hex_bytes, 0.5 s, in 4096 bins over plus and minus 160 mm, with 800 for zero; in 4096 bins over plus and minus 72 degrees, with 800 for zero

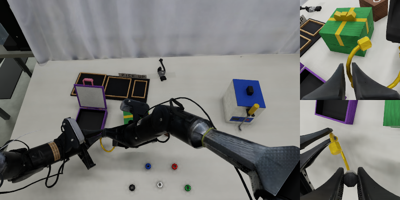R -92 553 221, -60 80 6, 80 59 13, 15. L -160 570 252, 67 47 58, 55 22 -81, 4. Camera 655, 0 83 56, 100 0 0

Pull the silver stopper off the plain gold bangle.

736D387975AD874481E198027FE7FB800800800FFF
